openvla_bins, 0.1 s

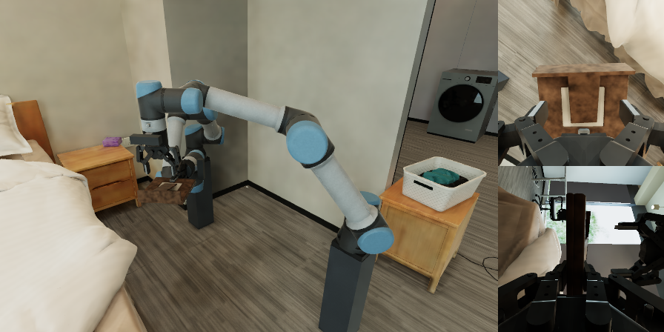R -289 61 1123, -13 36 -92, 1 -93 -36, 17. L -302 22 998, 0 91 42, -99 -6 12, 85. Camera 1338, 0 -91 -42

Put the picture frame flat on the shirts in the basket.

128 128 128 128 128 128 0 128 142 134 128 128 128 255
